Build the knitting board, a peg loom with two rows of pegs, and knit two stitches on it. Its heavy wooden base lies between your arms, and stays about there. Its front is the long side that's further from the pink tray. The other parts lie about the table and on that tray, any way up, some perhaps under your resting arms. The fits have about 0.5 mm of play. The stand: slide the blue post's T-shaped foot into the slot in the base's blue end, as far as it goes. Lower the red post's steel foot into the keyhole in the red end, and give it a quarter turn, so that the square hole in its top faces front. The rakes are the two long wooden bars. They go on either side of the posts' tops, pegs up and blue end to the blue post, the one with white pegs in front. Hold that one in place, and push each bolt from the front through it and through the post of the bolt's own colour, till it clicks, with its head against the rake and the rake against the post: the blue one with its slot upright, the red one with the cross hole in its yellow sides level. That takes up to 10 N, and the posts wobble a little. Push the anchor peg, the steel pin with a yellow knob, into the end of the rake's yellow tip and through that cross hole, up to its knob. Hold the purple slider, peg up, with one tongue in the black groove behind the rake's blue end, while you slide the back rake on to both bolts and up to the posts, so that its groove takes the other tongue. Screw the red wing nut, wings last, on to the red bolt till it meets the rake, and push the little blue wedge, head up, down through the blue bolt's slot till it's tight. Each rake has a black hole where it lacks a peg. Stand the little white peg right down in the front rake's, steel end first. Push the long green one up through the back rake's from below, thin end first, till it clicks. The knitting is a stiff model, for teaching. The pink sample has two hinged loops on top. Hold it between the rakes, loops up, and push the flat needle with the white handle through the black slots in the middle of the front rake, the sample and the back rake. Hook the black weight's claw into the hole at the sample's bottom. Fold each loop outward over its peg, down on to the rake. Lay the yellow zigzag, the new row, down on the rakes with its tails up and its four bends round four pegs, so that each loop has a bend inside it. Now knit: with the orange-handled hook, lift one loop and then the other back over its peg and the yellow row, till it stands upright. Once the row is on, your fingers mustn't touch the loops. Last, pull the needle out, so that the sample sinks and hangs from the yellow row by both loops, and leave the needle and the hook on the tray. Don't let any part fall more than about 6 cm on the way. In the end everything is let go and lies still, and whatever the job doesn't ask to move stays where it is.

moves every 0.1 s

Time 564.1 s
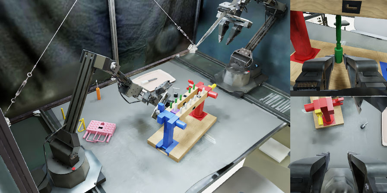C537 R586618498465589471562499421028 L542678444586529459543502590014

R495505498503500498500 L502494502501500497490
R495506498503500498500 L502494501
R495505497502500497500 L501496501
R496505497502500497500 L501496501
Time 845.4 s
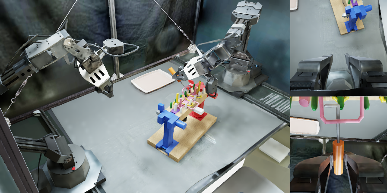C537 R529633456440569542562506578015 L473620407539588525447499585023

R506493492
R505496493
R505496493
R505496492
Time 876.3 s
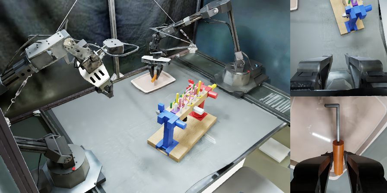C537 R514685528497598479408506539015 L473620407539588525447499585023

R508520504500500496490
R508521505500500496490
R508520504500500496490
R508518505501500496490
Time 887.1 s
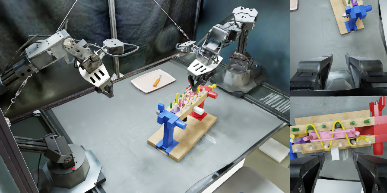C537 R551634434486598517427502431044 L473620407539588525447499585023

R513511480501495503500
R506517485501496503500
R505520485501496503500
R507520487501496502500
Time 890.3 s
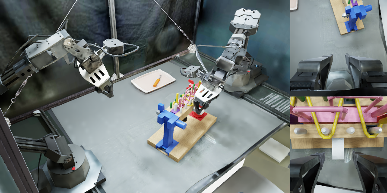C537 R554655429482597517433501425044 L473620407539588525447499585023

R496503503
R496501503
R497501502
R497503502
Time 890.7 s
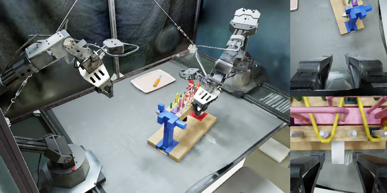C537 R554657429481597517434501425044 L473620407539588525447499585023

R497503502
R497501502
R497498502
R498496501
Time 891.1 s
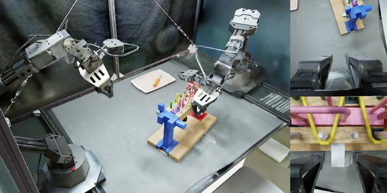C537 R553659429481597517434500425044 L473620407539588525447499585023

R498496501
R498496501
R498496501
R498495501
R498496501
R498495500
R498496501
R499496501
R499496500
R500497500
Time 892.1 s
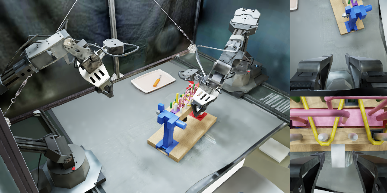C537 R553658430481597517434500425044 L473620407539588525447499585023

R499498501
R500498500
R500498500
R499497500
R499498500
R499498500
R499498500
R499498500
R500497500
R500498500
R500498500
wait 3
R500499500500500500460
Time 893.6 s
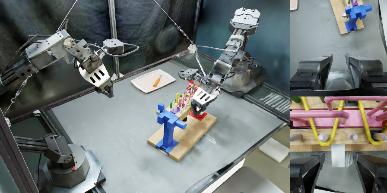C537 R553658430481597517434500425037 L473620407539588525447499585023

R500499500500500500460
R499499500500500500471
R499499500500500500482
R499499500500500500482
R500499499500500500482
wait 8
R502499497
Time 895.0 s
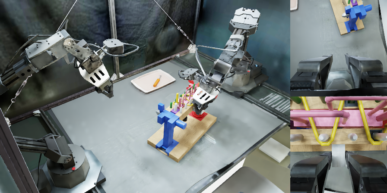C537 R553658430481597517433500425020 L473620407539588525447499585023

R506500495
R505500495
R506500494
R509500493
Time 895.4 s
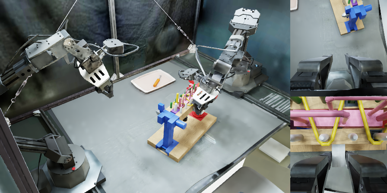C537 R553658430481597517433500426020 L473620407539588525447499585023

R509501492
R512500490
R514500488
R514500489
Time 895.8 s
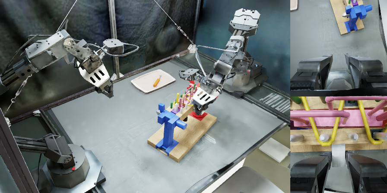C537 R553658429481597518432500427020 L473620407539588525447499585023

R514500489
R514500489
R514500489
R514500489
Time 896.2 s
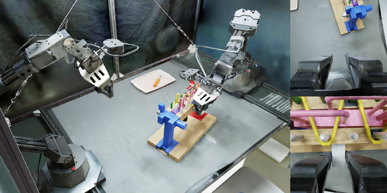C537 R553658429481596519432500427020 L473620407539588525447499585023

R513500490
R513499490498498500490
R513500490498498500490
R513499490498497499490
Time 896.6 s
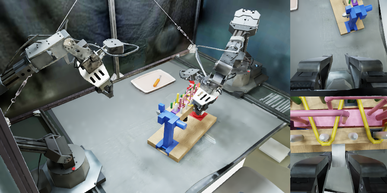C537 R553658429481596519431500427020 L473620407539588525447499585023

R513499491498497499490
R513501491498497499490
R513500491498497499490
R513500490498497499490
R513500491498497499490
R513500491498497499490
R513499491498497499490
R513500491498497499490
R515500491498496499490
R517501490497495498490
R517500490497495498490
R517500490497495498490
R514500493498496499490
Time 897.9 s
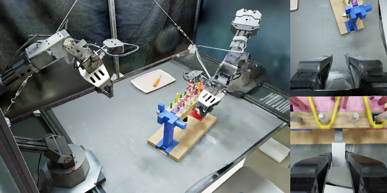C537 R558658425481597515434499425020 L473620407539588525447499585023

R504500501
R496501507
R495501508
R495500508
R494500507
R492500509
R490500511502502500490
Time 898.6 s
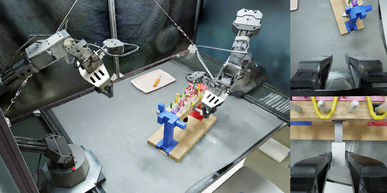C537 R559658424481597514435499424020 L473620407539588525447499585023

R488500513
R488501511
R489500510
R489501511
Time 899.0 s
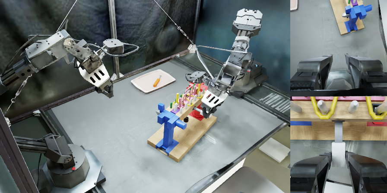C537 R559658424481597515435499424020 L473620407539588525447499585023

R488500510
R489500510
R489501511
R489501511
R489500510
R489500510
R489501511
R489500510
R489501511
R489501511
R495500505
R502500500500500500490
R505501497
R508501495
R509502494
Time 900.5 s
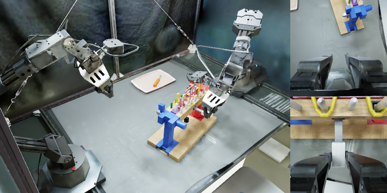C537 R560657424481597514434498425020 L473620407539588525447499585023

R511502493
R514502491
R517502489
R520502487500497499490
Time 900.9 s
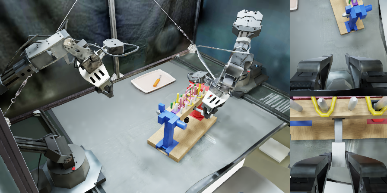C537 R560657423480597516432498426020 L473620407539588525447499585023

R523502484500496499490
R527502482500496498490
R530502481499495498490
R528502483499495498490
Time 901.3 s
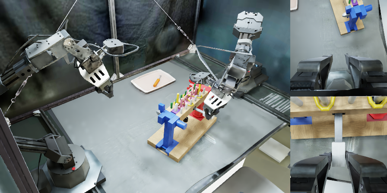C537 R563657420480597516432498427020 L473620407539588525447499585023

R528502484499494498490
R515504492501497499490
R498506500
R492506503
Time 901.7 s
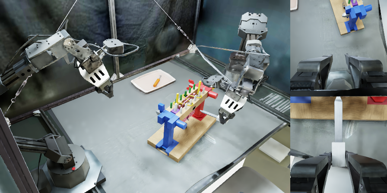C537 R572656415481597513436498423020 L473620407539588525447499585023

R492507504
R491506505
R491507506
R491506505
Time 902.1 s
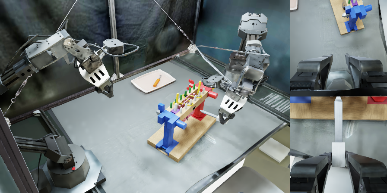C537 R572656415481597513436498423020 L473620407539588525447499585023

R491507506
R491506506
R491506506
R488507507
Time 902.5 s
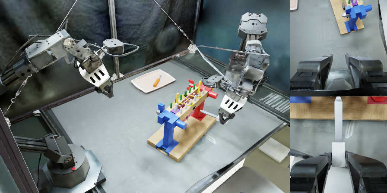C537 R572656415481597513436498423020 L473620407539588525447499585023

R486507509502502500490
R484507510503503500490
R485507510503502500490
R485506509502502500490
R488506508
R488506508
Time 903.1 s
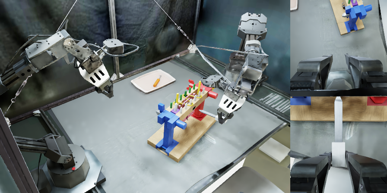C537 R571656415481597514435498424020 L473620407539588525447499585023

R489506508
R488506508
R489506508
R488506508
R489506507
R488506508
R489506508
R489506508
R488506508
R488506508
R488506508
R488506508
R489506507
R491506507
R496506504
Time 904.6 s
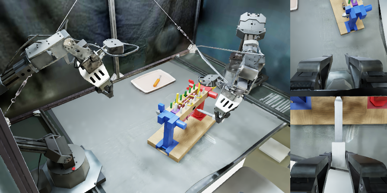C537 R569656416481597514434498425020 L473620407539588525447499585023

R498506503
R498505503
R499505503
R498506503
R498505503
R499505503
R499505503
R499506503
R499504503
R499505503
R498505503
R498505503
R499506503
R499505503
R499505503
R499505503
R499505503
R499505503
R498504502
R498503502
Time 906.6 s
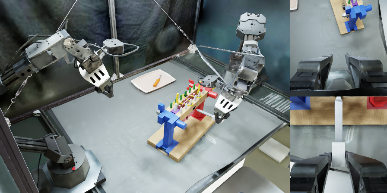C537 R568657417481597515434499425020 L473620407539588525447499585023

R499502501
hold
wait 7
R503490496
R506479492500501500490
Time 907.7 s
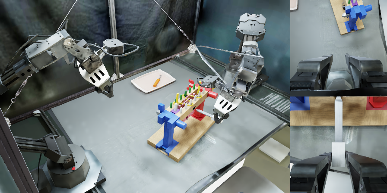C537 R568657417481597517434500425020 L473620407539588525447499585023

R508462489500502501490
R510451487
R496451502499505501490
R479455517498510500490
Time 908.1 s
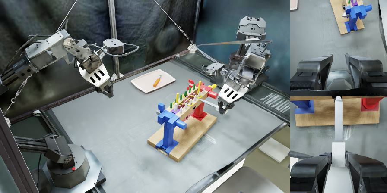C537 R568643416482597518431501428020 L473620407539588525447499585023

R466470525498513500490
R461480527498514500490
R464485525497512501490
R478485516497508501490
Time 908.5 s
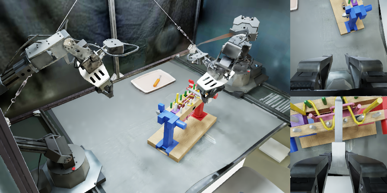C537 R555640425485596522421502439020 L473620407539588525447499585023

R480486516497508501490
R477488520497509501490
R471489524496511501490
R477489521497509501490
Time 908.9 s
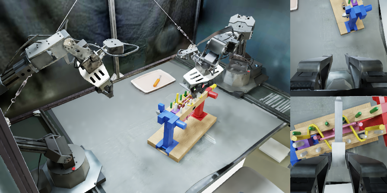C537 R546639432488597523415502448020 L473620407539588525447499585023

R478492521497509501490
R478494522497509502490
R475495526497510502490
R480493522497509501490
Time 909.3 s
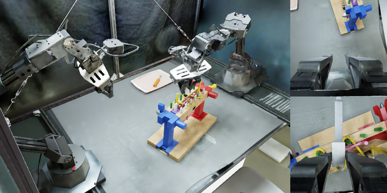C537 R538641440490597524410501457020 L473620407539588525447499585023

R480493523497509501490
R480495524497509502490
R476496528497510502490
R482494521498508502490
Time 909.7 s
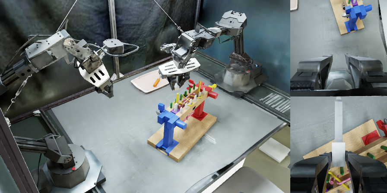C537 R530643448493597524406501466020 L473620407539588525447499585023

R483495523498509501490
R482498526498510501490
R479500530498511501490
R483497524498508502490
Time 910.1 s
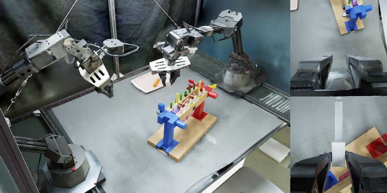C537 R522645458496597525403502476020 L473620407539588525447499585023

R485498525498508502490
R485499526498509502490
R482500530498511502490
R486497525498509502490
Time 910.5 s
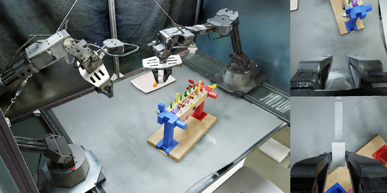C537 R516648467498597525401501486020 L473620407539588525447499585023

R487499526498509502490
R487501528498509502490
R485503531497510502490
R488499526497508502490
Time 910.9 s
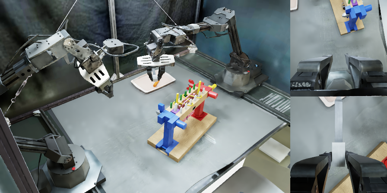C537 R511652477501597524400502496020 L473620407539588525447499585023

R489499526498509502490
R490501528498509503490
R489503532498510503490
R491500526498508503490
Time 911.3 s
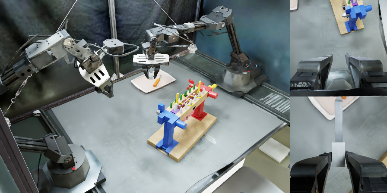C537 R507656488503597524400501506020 L473620407539588525447499585023

R492501527498508502490
R492503528498509502490
R491506532498510502490
R493503526499509502490
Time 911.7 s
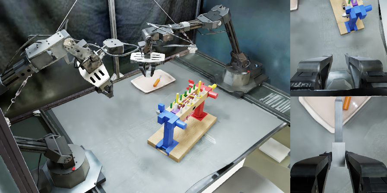C537 R504660498504597522401501516020 L473620407539588525447499585023

R494506526499509502490
R496511527499509502490
R495515531499509502490
R496510525499508502490
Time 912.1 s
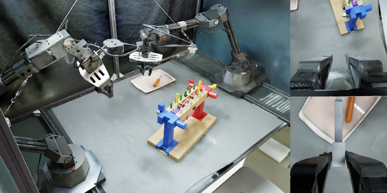C537 R503665508506597522403500525020 L473620407539588525447499585023

R497513524499508501490
R499519523499508501490
R499525527499508501490
R499518520499506500490
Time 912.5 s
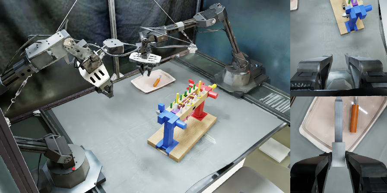C537 R502672517506598521406499533020 L473620407539588525447499585023

R500519514499505500490
R501520509499504500490
R502523507499504500490
R501519507499504500490
